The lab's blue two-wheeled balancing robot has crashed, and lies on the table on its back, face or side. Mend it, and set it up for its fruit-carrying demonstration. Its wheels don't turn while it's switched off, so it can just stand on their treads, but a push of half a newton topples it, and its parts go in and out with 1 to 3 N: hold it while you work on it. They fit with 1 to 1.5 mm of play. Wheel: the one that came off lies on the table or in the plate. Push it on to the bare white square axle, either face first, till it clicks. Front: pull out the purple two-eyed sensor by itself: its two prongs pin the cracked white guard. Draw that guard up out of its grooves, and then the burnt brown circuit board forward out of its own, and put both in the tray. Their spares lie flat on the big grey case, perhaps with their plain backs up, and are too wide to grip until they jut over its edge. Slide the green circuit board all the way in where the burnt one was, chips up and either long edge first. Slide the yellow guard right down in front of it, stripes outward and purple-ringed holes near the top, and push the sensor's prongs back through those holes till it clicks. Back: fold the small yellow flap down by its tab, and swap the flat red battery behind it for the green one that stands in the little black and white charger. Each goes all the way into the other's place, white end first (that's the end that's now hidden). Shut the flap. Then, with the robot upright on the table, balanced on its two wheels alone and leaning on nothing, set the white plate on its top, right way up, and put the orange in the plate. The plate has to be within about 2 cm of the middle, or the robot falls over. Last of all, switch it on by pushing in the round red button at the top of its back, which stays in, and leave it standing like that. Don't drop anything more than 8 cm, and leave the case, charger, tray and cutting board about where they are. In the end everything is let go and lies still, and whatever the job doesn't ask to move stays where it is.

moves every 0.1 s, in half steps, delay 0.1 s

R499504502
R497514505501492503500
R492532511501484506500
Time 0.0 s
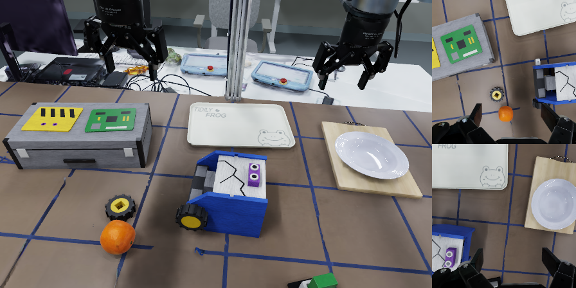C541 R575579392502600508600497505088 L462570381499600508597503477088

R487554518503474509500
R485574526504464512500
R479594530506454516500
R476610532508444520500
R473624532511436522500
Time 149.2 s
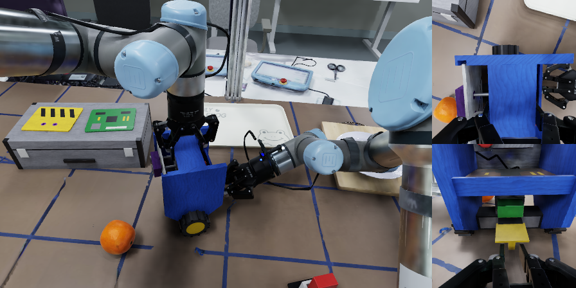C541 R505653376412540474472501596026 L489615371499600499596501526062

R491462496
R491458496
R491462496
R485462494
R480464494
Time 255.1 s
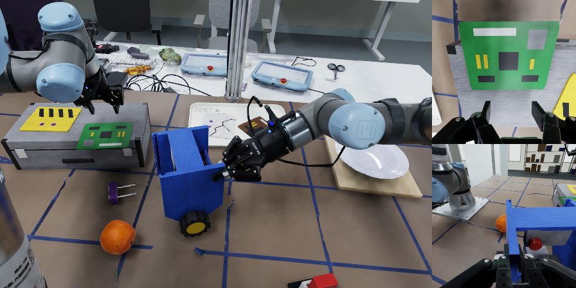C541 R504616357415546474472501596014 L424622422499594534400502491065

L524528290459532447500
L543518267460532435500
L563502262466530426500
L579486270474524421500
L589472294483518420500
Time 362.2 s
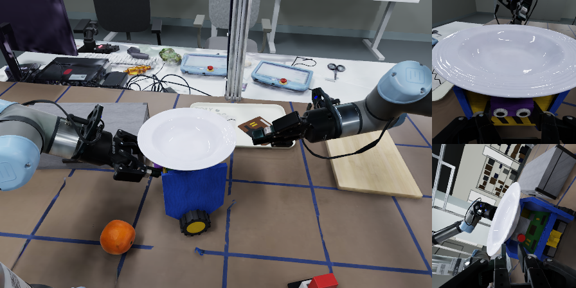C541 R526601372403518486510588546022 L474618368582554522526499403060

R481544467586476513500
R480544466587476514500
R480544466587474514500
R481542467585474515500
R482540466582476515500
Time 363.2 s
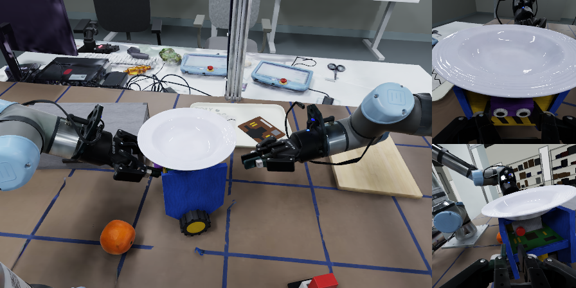C541 R522612364404520478483522596022 L474618368582554522526499403060

R491522482539488510500
R493516485529492508500
R495512489518494505500
R496508492510496502500
R496506495
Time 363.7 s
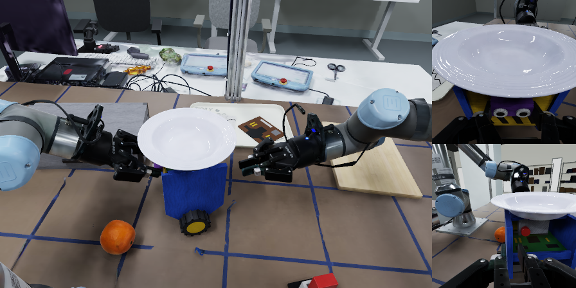C541 R520614362405520477476502597022 L474618368582554522526499403060

R498506496
R498506496
R499504497
R499504497
hold
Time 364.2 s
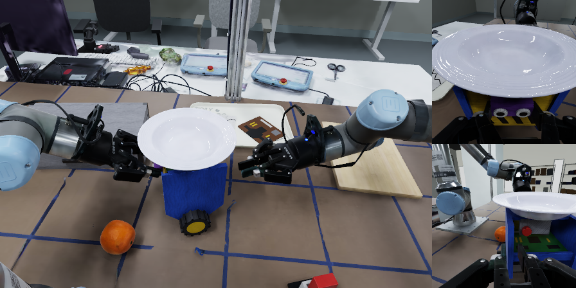C541 R520615361405520476475500597022 L474618368582554522526499403060

hold
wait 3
R488500499500500500505
R478502497498500499505
R475502495499500502505
R470504494499500502505
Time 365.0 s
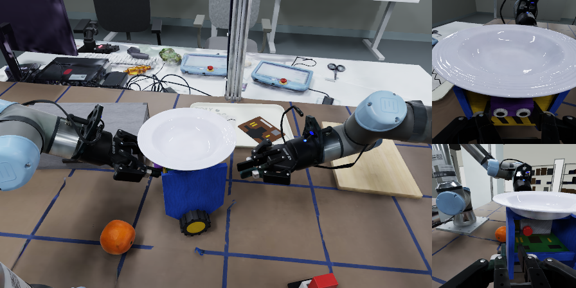C541 R519615361405520476475500597024 L474618368582554522526499403060

R467504494
R467504494
R473504496
R475504495498498499500
R476504496
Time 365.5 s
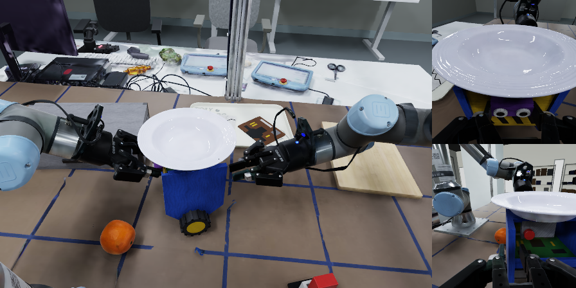C541 R515616360405519476475501597027 L474618368582554522526499403060

R477504494
R477504494
R483502496
R483502496
R483502496
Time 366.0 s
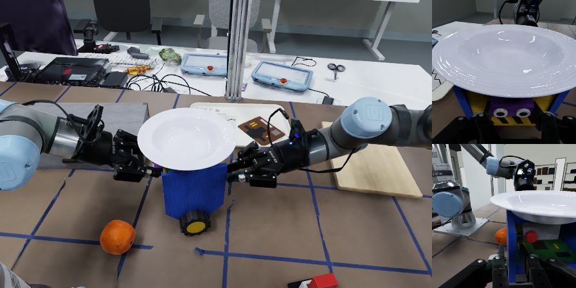C541 R511616359405519475474501597027 L474618368582554522526499403060

R483502496
R485504497
R485502497
R487502498
R490502498
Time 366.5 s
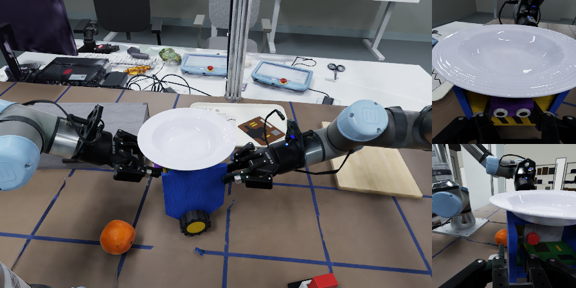C541 R509617358405519475474501597027 L474618368582554522526499403060

R490502498
R491502499
R491502499
R491502499
R491502499
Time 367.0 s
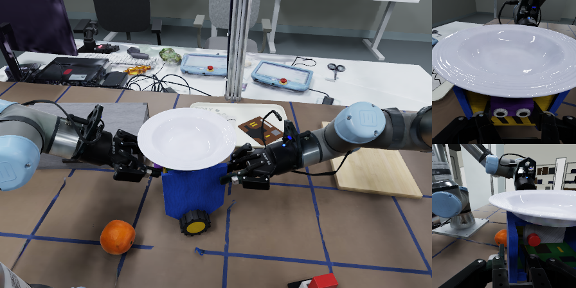C541 R508617358405519475474501597027 L474618368582554522526499403060

R491502499
R491502499
R491502499
R491500499
R492500497
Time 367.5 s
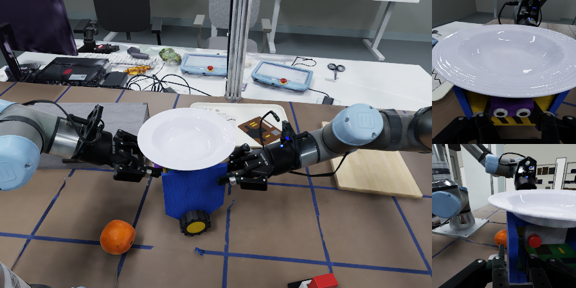C541 R506617358405519475474501597027 L474618368582554522526499403060

R492500497
R494500498
R496500499502500501473
R496500499502500501473
R497500501502500501473
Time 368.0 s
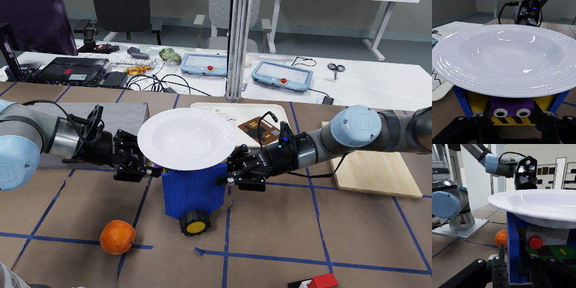C541 R505618358405519475474501597026 L474618368582554522526499403060

hold
R500500500500500500486
R500500500500500500486
R500500500500500500486
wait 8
L500500500503500499520
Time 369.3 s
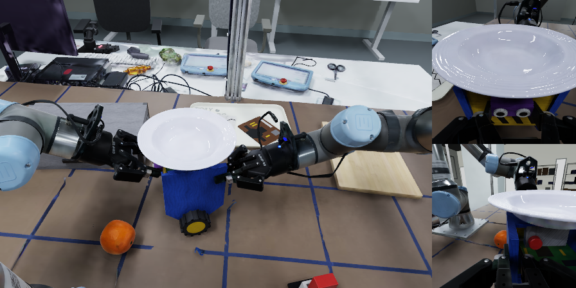C541 R505618358405519475474501597014 L474618368582554522526499403060

L500500500501500498520
L500500500501500498520
L500500500500500500520
L500498500500500500515
hold
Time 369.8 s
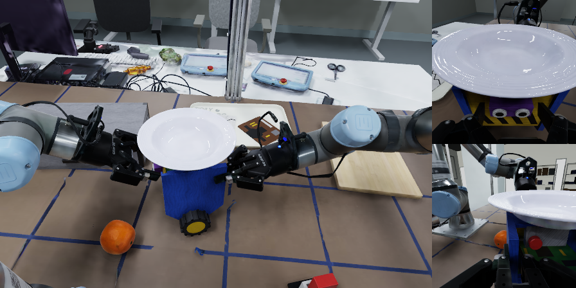C541 R505617358405519475474501597014 L474618367582553521526499403080

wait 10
L490502500
L466502496
L438500491502498501500
L415496482
L408492475
L421490477
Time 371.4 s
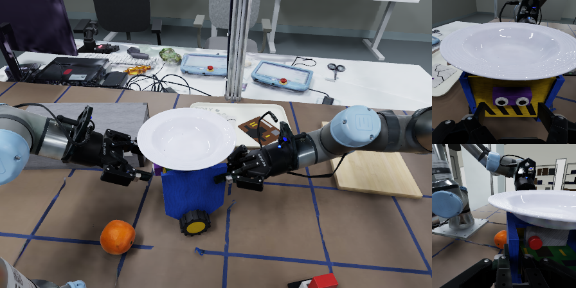C541 R505617358405519475474501597014 L467618366582554522526500404080

L445492481
L468494487
L483496493
L491498496
L496498499
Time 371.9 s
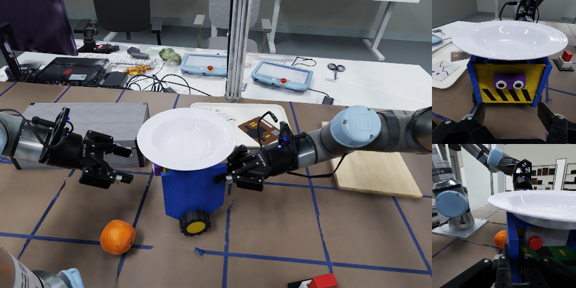C541 R505617358405519475474501597014 L459617364581554523527500404080

hold
hold
L502504494501504503500
L506518477501516513500
L511538456502530526500
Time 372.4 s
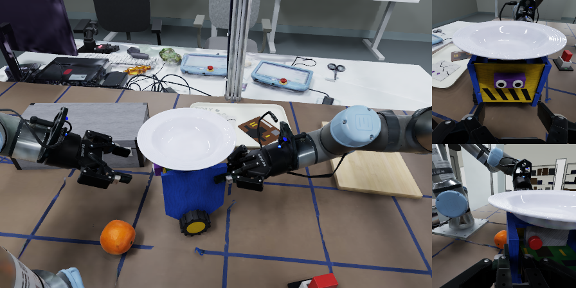C541 R505617358405519475474501597014 L459617364581554522526500403080

L511558432505548542500
L503576412508566559500
L486584400510578570500
L468584400513588580500
L449574409513590582500
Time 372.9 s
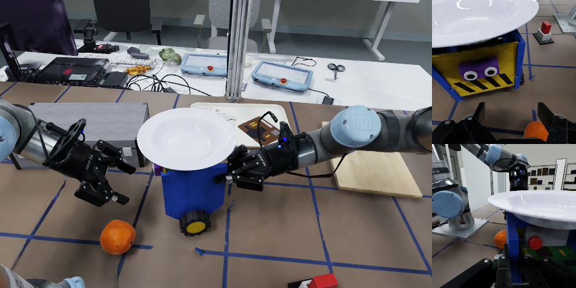C541 R505617358405519475474501597014 L460626353570571504499506400080

L433560424515588581500
L427544444515580576500
L431528462513568565500
L444516478510552548500
L462508488507534532500
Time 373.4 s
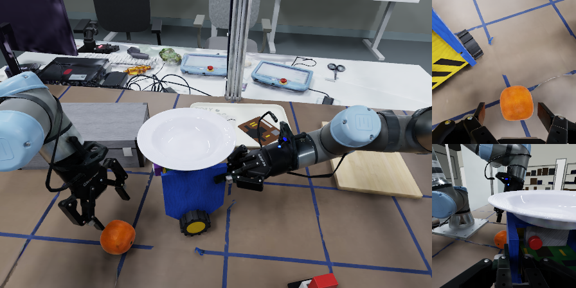C541 R505617358405519475474501597014 L451635342534593486455503411080

L479502495505520518500
L490500498503510509500
L496500499502504504500
hold
hold
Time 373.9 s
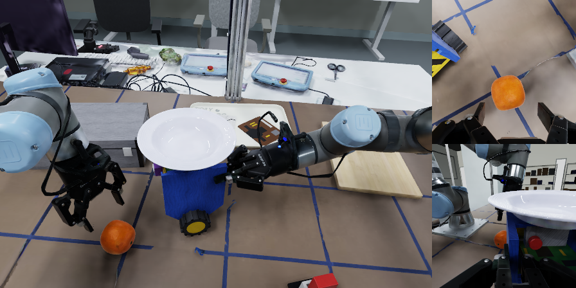C541 R505617358405519475474501597014 L447635341522596486445500416080

hold
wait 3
L504512498500490500508
L506524495499478502508
L508524496500478500508
L509532494500470500507
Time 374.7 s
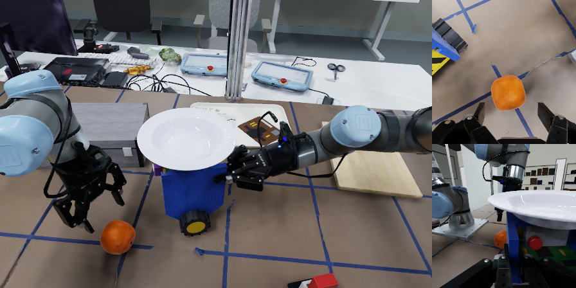C541 R505617358405519475474501597014 L447637340522597487449500414087

L509534494500468500500
L507532493500470500500
L506532495500474500500
L506532495500480500500
L508530496500484500500
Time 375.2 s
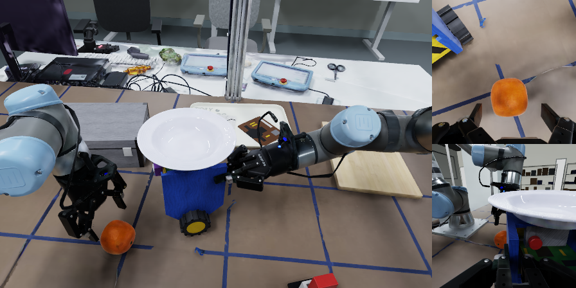C541 R505617358405519475474501597014 L448641339523597490461500408088

L507530497498490499500
L507528497498494499500
L507526497
L507524497
L506522499
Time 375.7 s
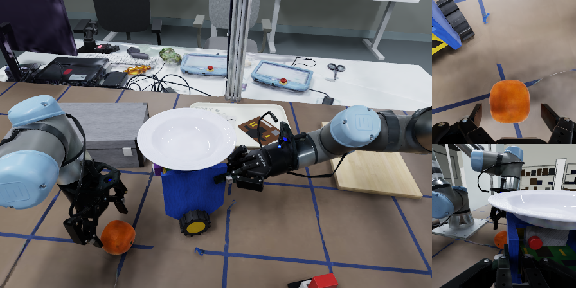C541 R505617358405519475474501597014 L449646339524597491466500406088

L506520499
L506518499
L504516498
L504514498
L503512499
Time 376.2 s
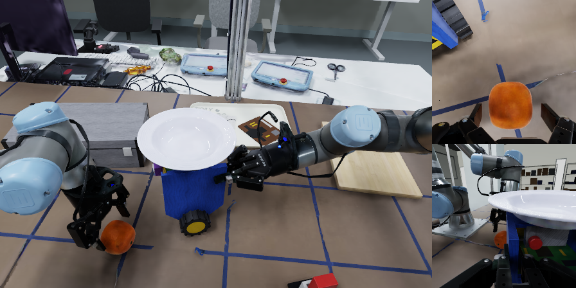C541 R505617358405519475474501597014 L450649339524597491466500406088

L503510499
L503510499
L503510499
L503510499
L503510499
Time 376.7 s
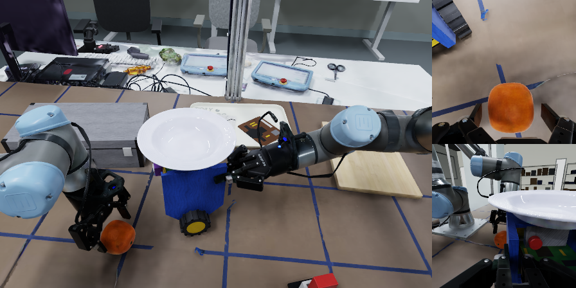C541 R505617358405519475474501597014 L450650338524597491466500406088

L503508499
L503508499
L503508499
L503508499
L503508499
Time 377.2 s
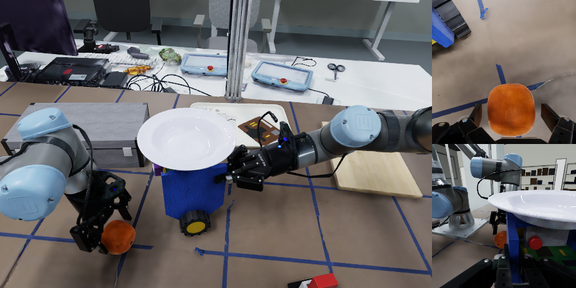C541 R505617358405519475474501597014 L451651338524597491466500406088

L503508499
L503508499
L503508499
L500506500
hold
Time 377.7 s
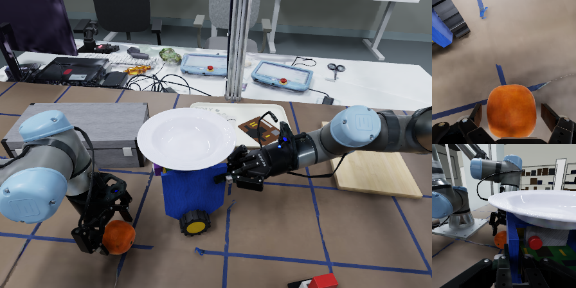C541 R505617358405519475474501597014 L451652338524597491466500406088

hold
hold
hold
L500500500500500500460
L500500500500500500460
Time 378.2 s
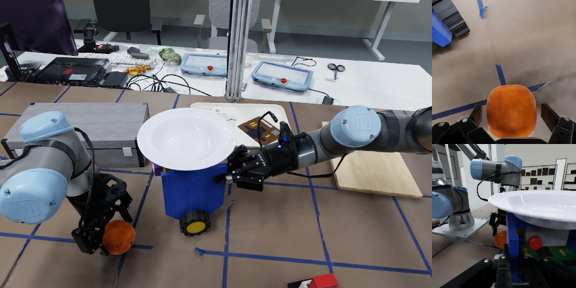C541 R505617358405519475474501597014 L451653338524597491466500406088

L502500501500500500460
hold
L500500500500500500460
L500500500500500500460
L500498500500500500460
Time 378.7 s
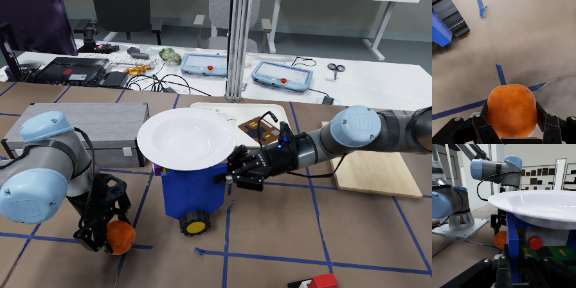C541 R505617358405519475474501597014 L451653338524597491466500406066

L500498500500500500460
hold
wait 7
L501496503
L501480503
L499456504
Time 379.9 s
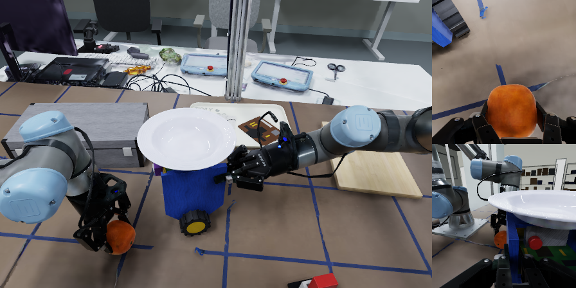C541 R505617358405519475474501597014 L451652338524597491466500406066

L499428504
L502396501
L502368494
L505344482
L510324465502498501490
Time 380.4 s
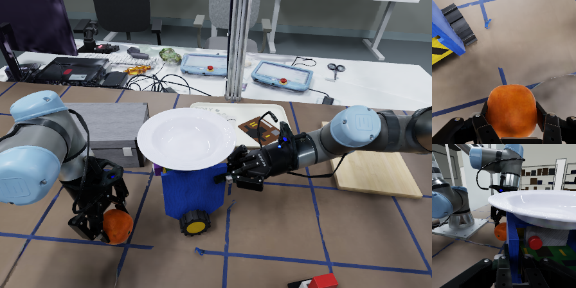C541 R505617358405519475474501597014 L451641339524597491466500406066

L512314448
L516312428
L519318413
L519332403
L520354402
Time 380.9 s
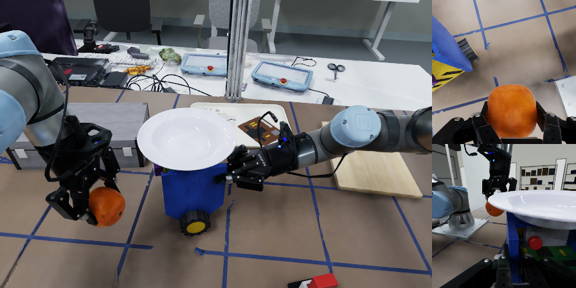C541 R505617358405519475474501597014 L453614331524597492467500406066

L517380409
L513414429
L510444451
L506468470
L503484485
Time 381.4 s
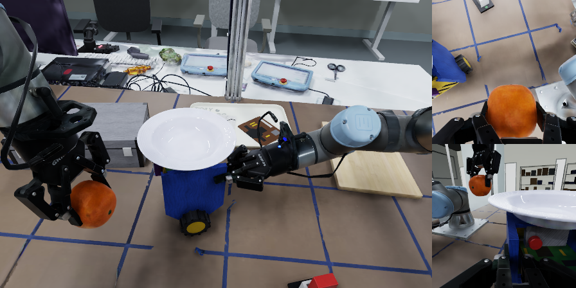C541 R505617358405519475474501597014 L455597319524597492467501406066

L500492493
L499498497
hold
hold
hold
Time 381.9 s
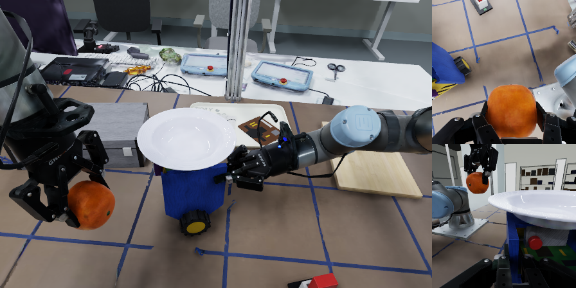C541 R505617358405519475474501597014 L456595318524597492467500406066

L504496512
L511482544499498502490
L527464592499496502490
L552450646499492502490
L584448695500490500490
L619458731500488500490
L606472688501490498490
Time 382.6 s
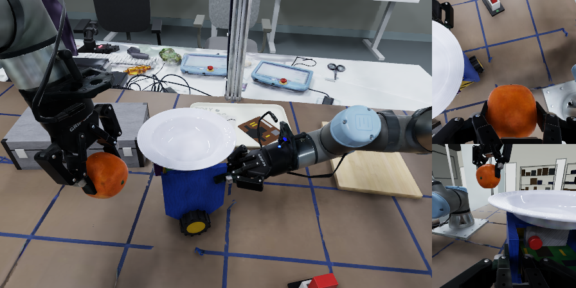C541 R505617358405519475474501597014 L460589333523597492469500405066

L631492691501490498490
L645510681499490497490
L654522668499490497490
L635526638499492497490
L599522593
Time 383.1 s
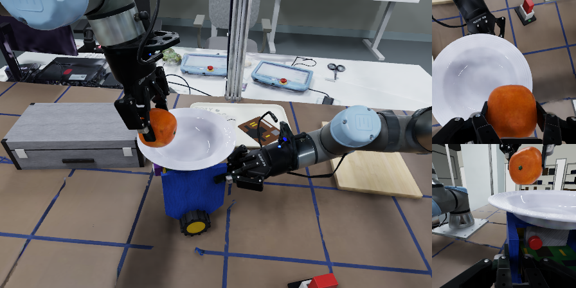C541 R505617358405519475474501597014 L479588362524597494474500403066

L563516553
L535510527
L518506513
L510502507
L507502505
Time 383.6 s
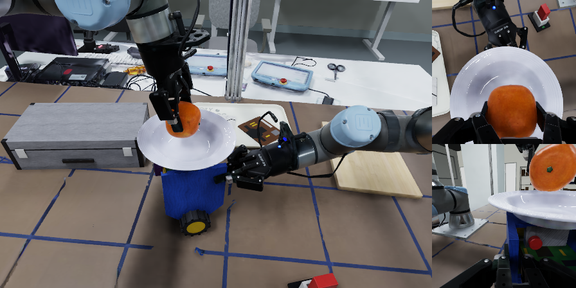C541 R505617358405519475474501597014 L489590371525597494476500403066

L504502501
hold
hold
hold
hold
